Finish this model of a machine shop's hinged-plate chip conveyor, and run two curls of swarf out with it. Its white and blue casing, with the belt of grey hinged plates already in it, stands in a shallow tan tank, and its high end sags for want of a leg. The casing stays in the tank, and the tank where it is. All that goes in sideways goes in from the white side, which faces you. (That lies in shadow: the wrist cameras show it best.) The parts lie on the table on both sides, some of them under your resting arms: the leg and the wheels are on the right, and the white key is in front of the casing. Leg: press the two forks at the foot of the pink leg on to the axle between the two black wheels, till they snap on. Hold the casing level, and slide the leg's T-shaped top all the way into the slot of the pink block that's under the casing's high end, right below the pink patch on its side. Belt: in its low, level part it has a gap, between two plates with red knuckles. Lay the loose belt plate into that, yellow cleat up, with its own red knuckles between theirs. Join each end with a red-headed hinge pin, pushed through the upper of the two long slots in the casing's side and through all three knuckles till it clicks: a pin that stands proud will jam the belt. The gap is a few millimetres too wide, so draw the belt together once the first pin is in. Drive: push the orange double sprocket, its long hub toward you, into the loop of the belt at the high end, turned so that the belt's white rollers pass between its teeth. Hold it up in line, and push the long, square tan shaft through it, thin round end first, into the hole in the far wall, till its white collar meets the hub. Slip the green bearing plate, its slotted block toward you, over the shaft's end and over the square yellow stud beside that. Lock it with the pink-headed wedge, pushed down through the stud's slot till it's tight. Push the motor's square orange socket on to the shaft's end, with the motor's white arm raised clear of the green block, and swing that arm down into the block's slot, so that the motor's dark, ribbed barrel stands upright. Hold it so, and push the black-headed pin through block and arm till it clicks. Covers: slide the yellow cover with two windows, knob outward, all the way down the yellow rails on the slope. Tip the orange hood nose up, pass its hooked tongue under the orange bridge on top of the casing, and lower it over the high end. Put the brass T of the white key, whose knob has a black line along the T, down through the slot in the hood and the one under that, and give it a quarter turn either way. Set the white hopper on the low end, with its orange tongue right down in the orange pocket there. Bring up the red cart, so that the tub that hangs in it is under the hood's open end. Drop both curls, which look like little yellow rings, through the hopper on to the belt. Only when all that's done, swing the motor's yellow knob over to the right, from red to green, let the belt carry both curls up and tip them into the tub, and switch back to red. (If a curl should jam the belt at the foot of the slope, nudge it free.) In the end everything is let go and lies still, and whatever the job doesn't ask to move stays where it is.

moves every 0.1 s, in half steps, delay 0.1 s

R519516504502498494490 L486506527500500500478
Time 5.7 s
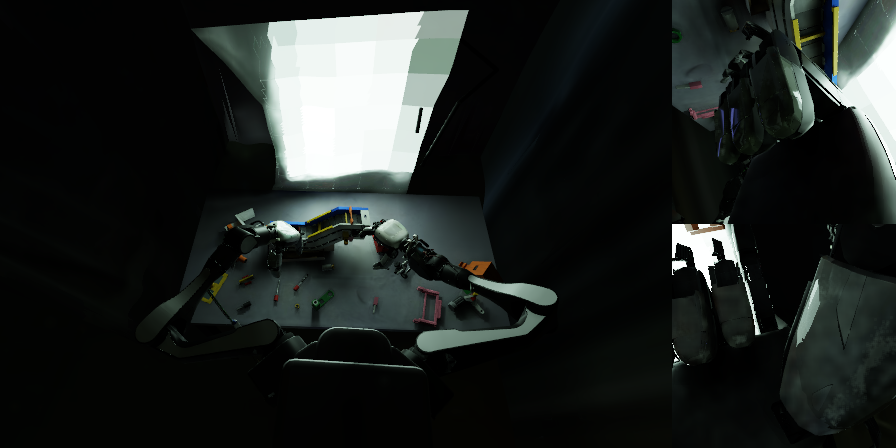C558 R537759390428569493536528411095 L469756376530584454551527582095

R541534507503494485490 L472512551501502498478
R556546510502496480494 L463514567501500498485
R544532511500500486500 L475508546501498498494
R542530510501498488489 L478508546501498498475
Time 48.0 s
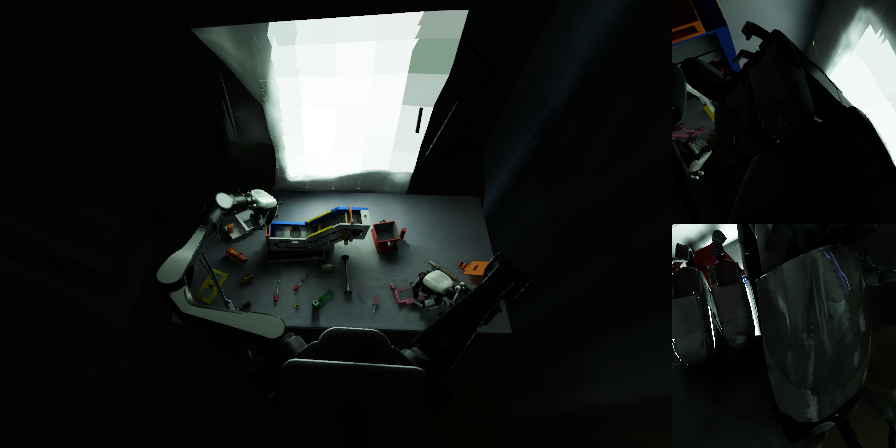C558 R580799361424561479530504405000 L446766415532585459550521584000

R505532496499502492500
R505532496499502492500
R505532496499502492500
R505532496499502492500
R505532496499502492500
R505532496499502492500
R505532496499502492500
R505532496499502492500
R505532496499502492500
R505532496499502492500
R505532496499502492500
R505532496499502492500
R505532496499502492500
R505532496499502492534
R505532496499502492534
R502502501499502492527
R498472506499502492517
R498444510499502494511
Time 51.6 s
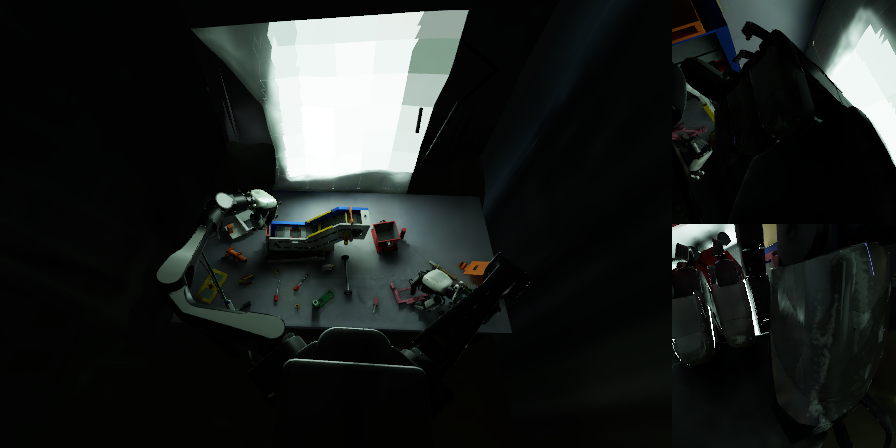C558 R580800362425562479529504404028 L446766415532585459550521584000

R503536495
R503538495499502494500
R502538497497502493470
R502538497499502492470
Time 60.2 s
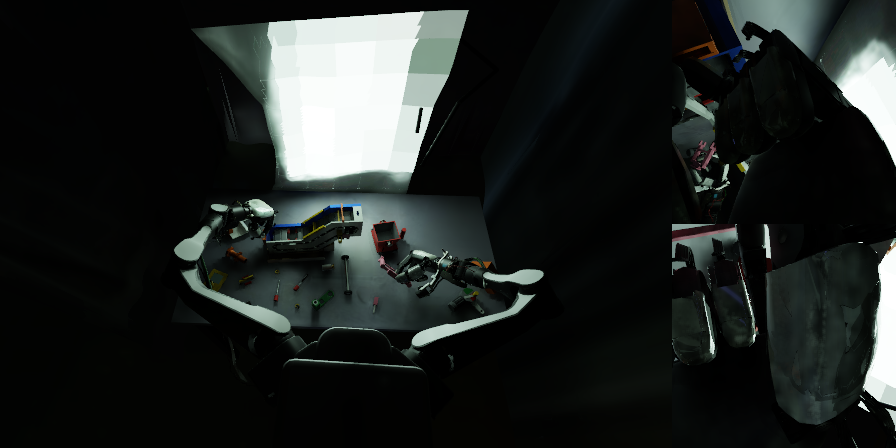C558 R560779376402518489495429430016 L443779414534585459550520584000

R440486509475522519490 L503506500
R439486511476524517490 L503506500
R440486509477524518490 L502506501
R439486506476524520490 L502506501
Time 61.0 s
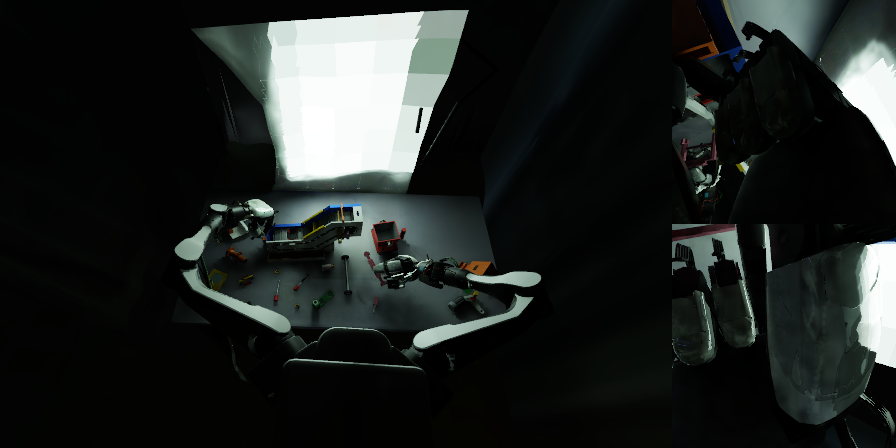C558 R541778381403501526489408464016 L443779414535584459550520584000

R436486511476524520490 L500504500
R437488507477524518490 L500504500
R439492504479522517490 L500504500
R444492500484516516490 L500504500
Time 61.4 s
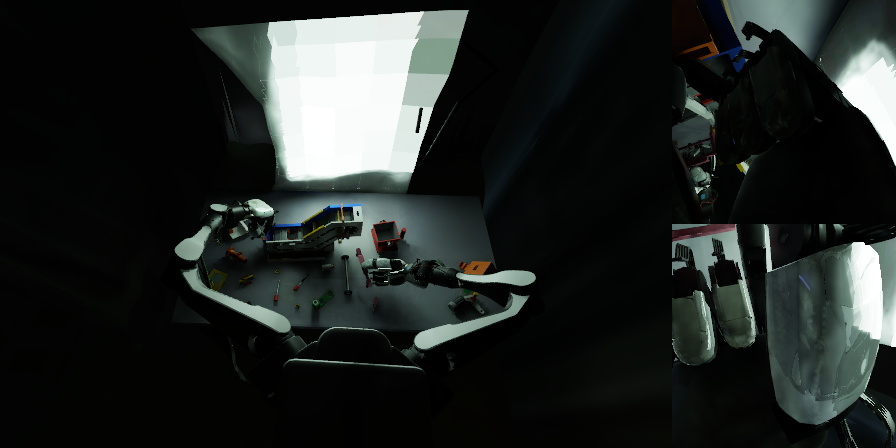C558 R531778384411498545493402482016 L443779414535584459550520584000

R452492498487512515490 L500504500
R471490497493506510490 L503504500
R475490497494506508490 L501504498
R477490501493508510490 L500504500
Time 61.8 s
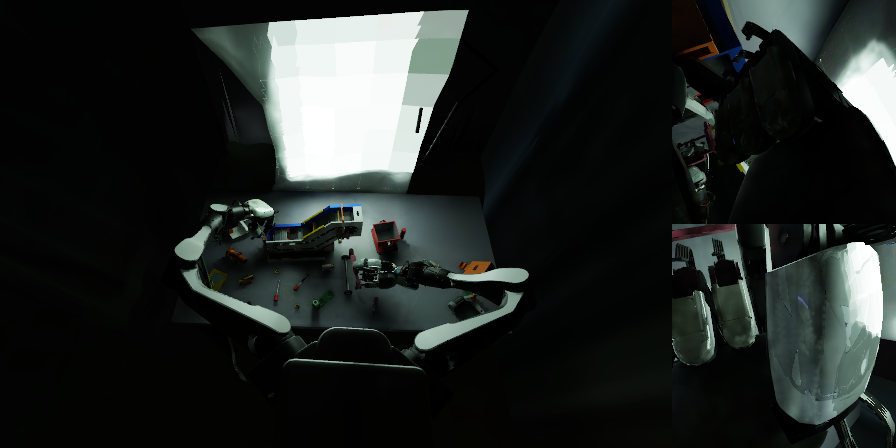C558 R526778384414497552497401490016 L443779414535584459550520584000

R477492501496508509490 L500504500
R478490500496506509490 L501504498
R481492496496504509490 L500504500
R481492499496506509490 L500504500
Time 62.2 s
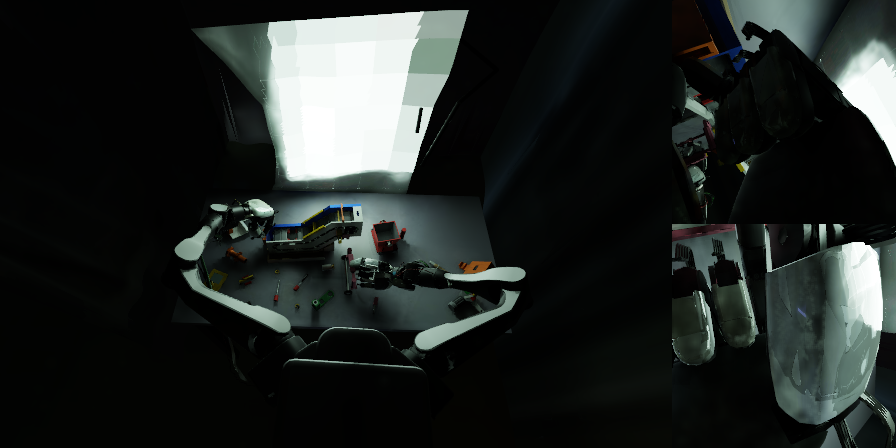C558 R523778384417497556500400494016 L443779414535584459550520584000

R481492499495506507490 L500504500
R484492499495504507490 L501504498
R487488498500502507490 L500504500
R493488500501500506490 L500504500
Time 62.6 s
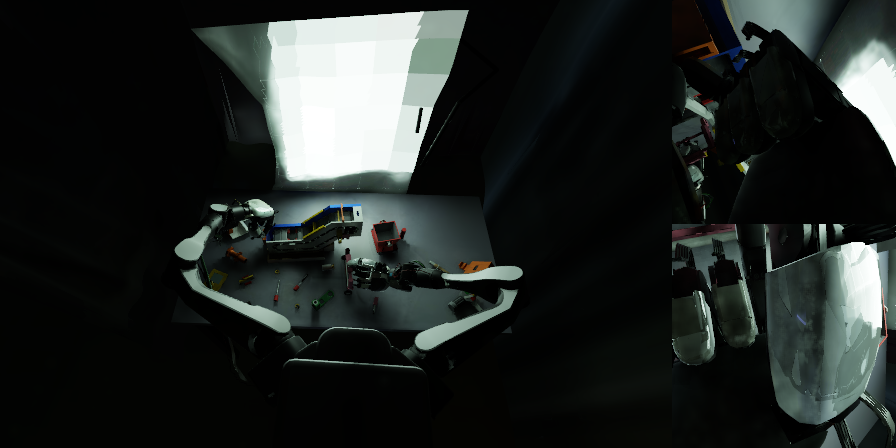C558 R521778384419497559501400497016 L443779414535584459550520584000

R496490499 L500504500
R496490502 L500504500
R498490503 L500504500
R499492502 L501504498
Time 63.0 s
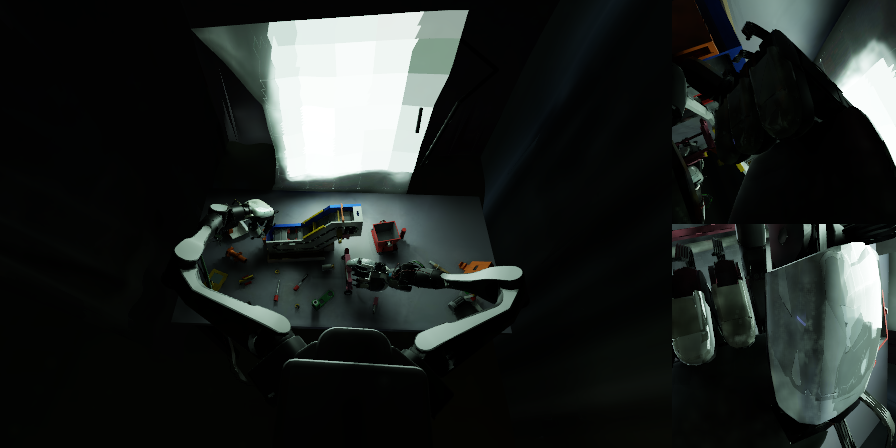C558 R520778384419496559502400497016 L443779414535584459550520584000

R500496500 L501504498
L500504500
L500504500
L500504500
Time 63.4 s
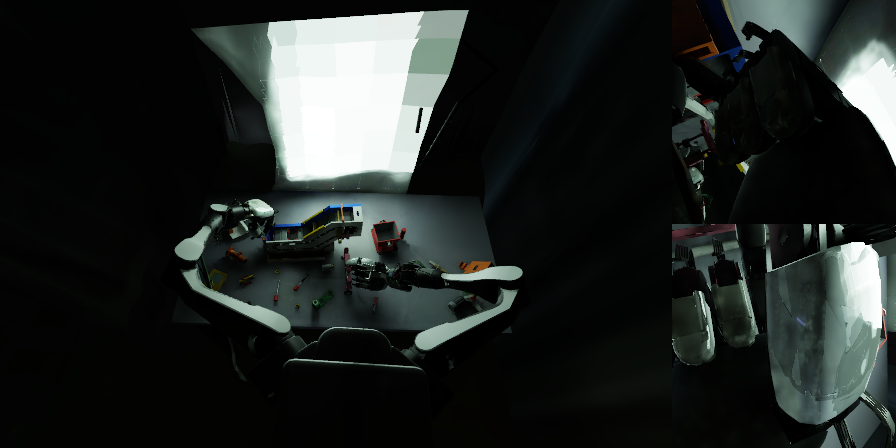C558 R520777384419495558503400496016 L443779414535584459550520584000

L500504500
L501504498
L500504500
R499506502502502501490 L500504500
R500512503 L501504498
R500518500502500501490 L500504500
R497516500 L500504500
R499512502 L500504500
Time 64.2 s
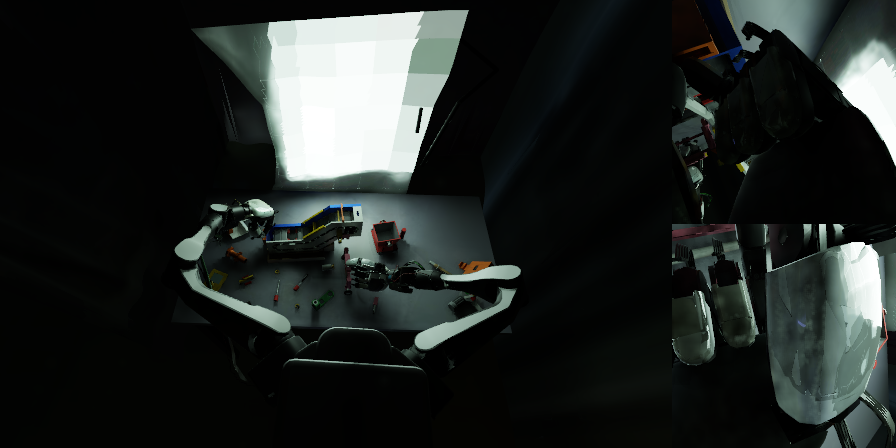C558 R520779384420493559504400494016 L443779414535584459550520584000

R499506502 L501504498
L501504498
L500504500
L500504500
L501504498
L500504500
L500504500
L500504500
L501504498
L501504498
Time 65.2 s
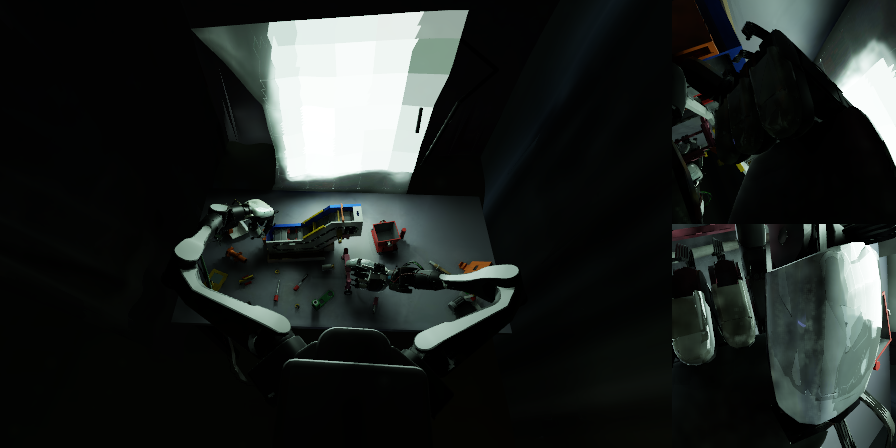C558 R520779385420493559504400495016 L443779414535584459550520584000

L500504500
L500504500
R503502500501502498490 L500504500
R504506501 L500504500
R501504498 L501504498
L500504500
L500504500
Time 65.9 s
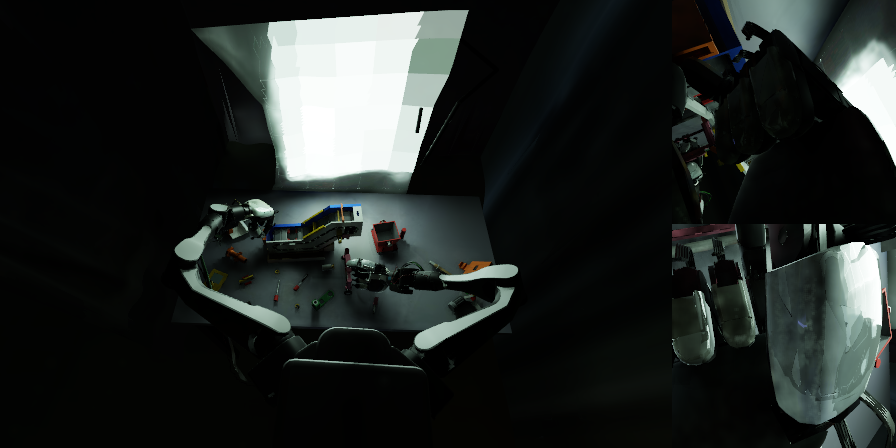C558 R520780385420494560503400494016 L443779414535584459550520584000

L500504500
L501504498
L500504500
L500504500
L500504500
L501504498
L500504500
L500504500
L501504498
L500504500
L500504500
R497500500500498500490 L501504498
L500504500
L500504500
L501504498
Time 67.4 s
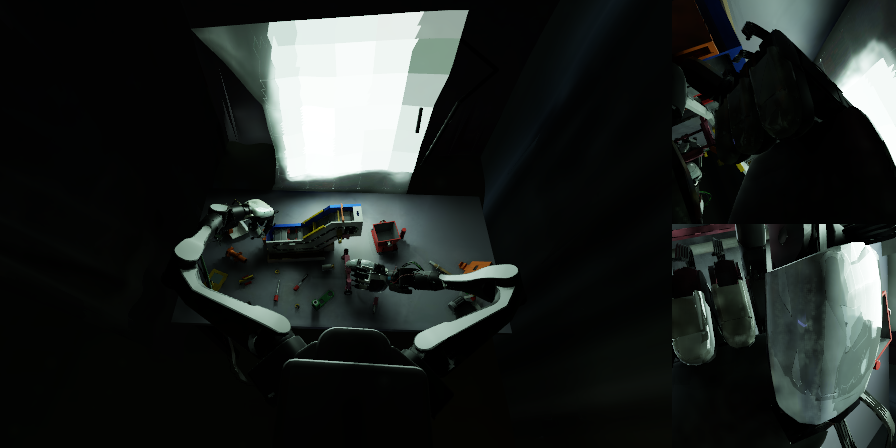C558 R520780384420494559503400494016 L443779414535584459550520584000

L501504498
L500504500
L501504498
L500504500
L500504500
L500504500
L501504498
L501504498
L500504500
L500504500
R503508500 L500504500
R502514501 L501504498
R503518500 L501504498
R501518498 L500504500
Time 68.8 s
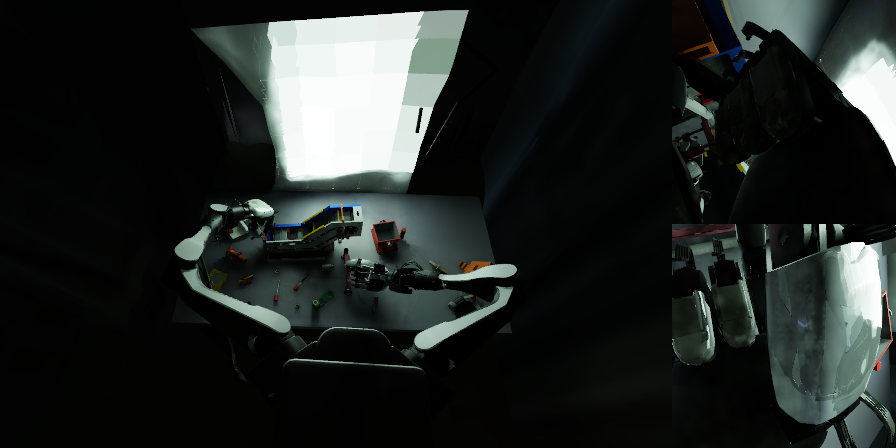C558 R520781385420493559504400494016 L443779414535584459550520584000

R501518498 L500504500
R500518497 L500504500
R500518497 L501504498
R502518497 L500504500
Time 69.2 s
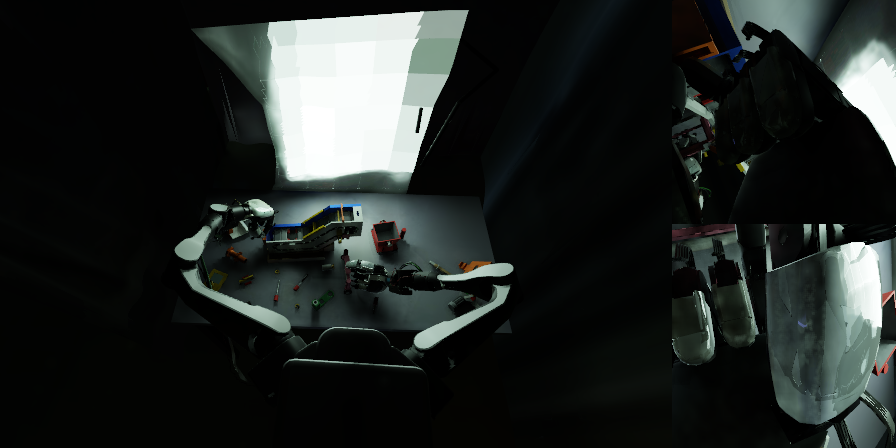C558 R520783385419492559505400493016 L443779414535584459550520584000

R502510497 L500504500
R505502496 L500504500
R504498498 L500504500
R504500501 L501504498
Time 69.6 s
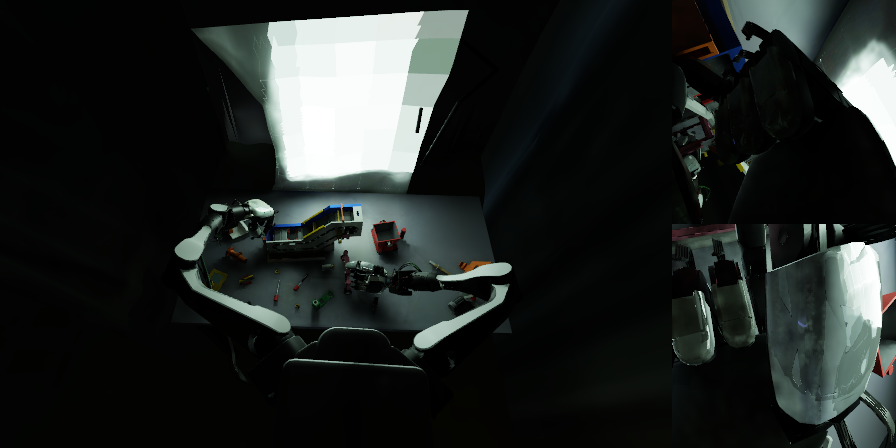C558 R520785385420493559504400494016 L443779414535584459550520584000

L500504500
L500504500
L500504500
L501504498
L501504498
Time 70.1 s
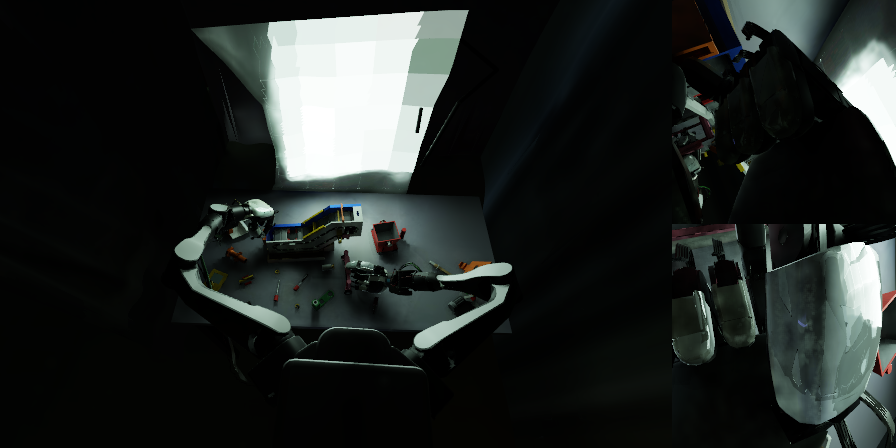C558 R520785385420493559504400494016 L443779414535584459550520584000

L500504500
L500504500
L500504500
L501504498
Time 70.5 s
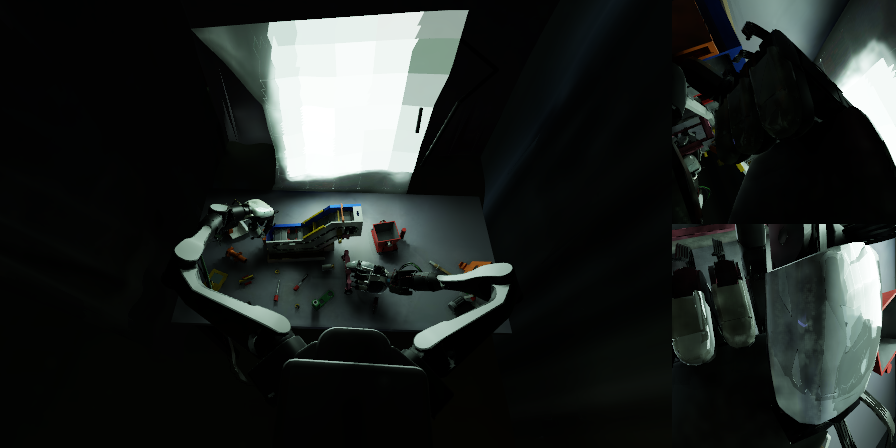C558 R520785385420494559504400494016 L443779414535584459550520584000

L500504500
L500504500
R498494510502498501490 L500504500
R498488520 L500504500
R497490539 L501504498
R499494553 L500504500
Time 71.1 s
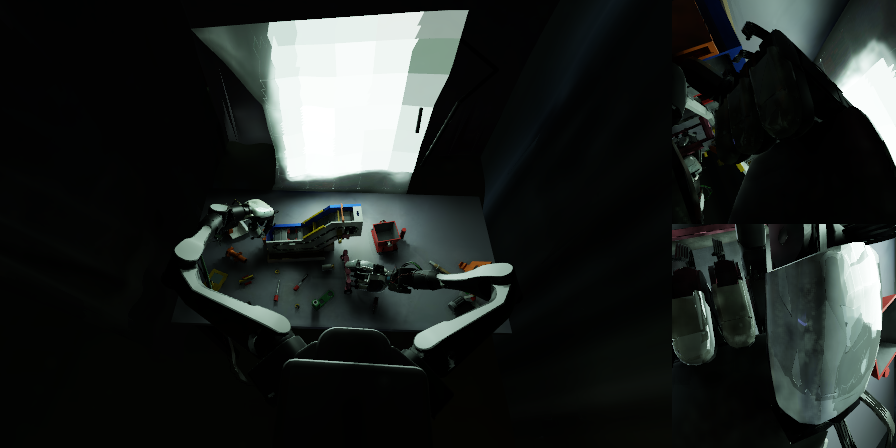C558 R520784387419494558504400495016 L443779414535584459550520584000

R500498539 L501504498
R497500532 L501504498
R495502531 L500504500
R496502524 L500504500
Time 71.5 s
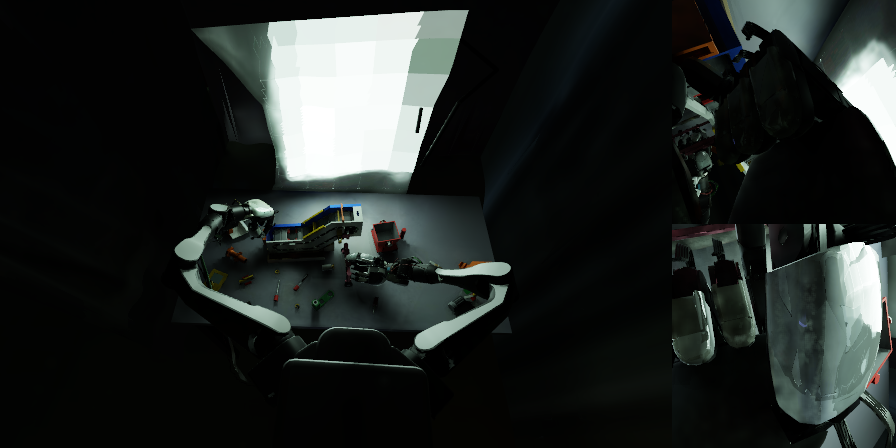C558 R520784393419494558504400494016 L443779414535584459550520584000

R497500525 L501504498
R497500522 L500504500
R496500524 L500504500
R499500516 L501504498
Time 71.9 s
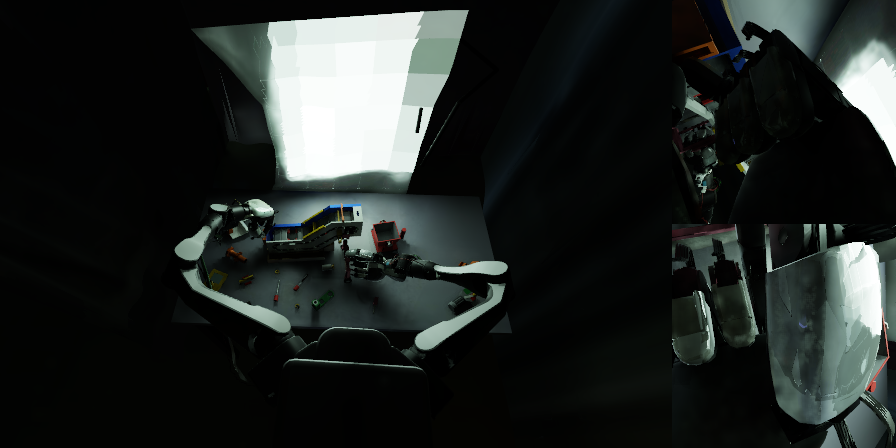C558 R520784396418494557503400493016 L443779414535584459550520584000

R496498519 L501504498
R497498525 L500504500
R498498528 L500504500
R499498533 L500504500
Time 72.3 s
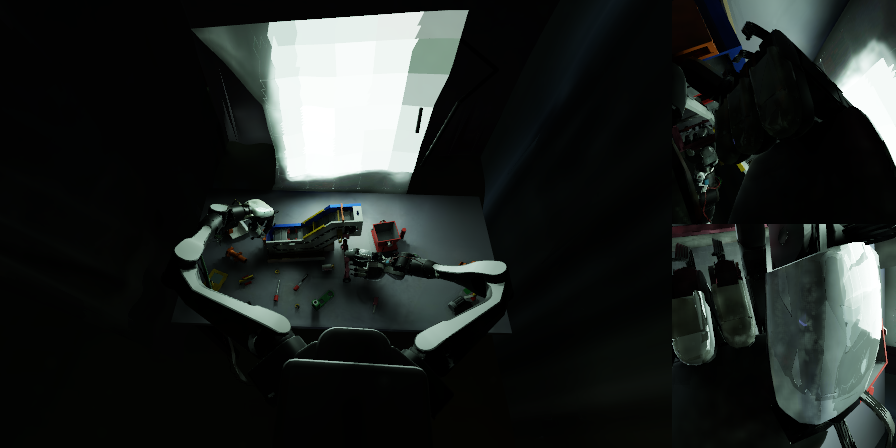C558 R519784397417494556503400494016 L443779414535584459550520584000

R501496530 L500504500
R505496528502506501490 L501504498
R507496525502506501490 L501504498
R508496523500508500490 L501504498
